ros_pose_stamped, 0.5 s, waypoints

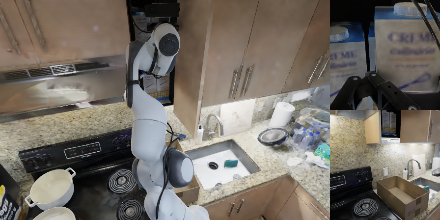R 685 2 1035, 100 -7 3, -7 -100 -1, 67. Camera -253 157 1198, 81 -15 -57, -18 -98 -1
pose: {position: {x: 0.6846, y: 0.0023, z: 1.0350}, orientation: {x: 0.697, y: -0.027, z: 0.716, w: 0.024}}
gripper: {position: 0.0670}

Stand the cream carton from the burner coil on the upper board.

pose: {position: {x: 0.6821, y: 0.0132, z: 1.0125}, orientation: {x: 0.697, y: -0.019, z: 0.716, w: 0.017}}
gripper: {position: 0.0285}
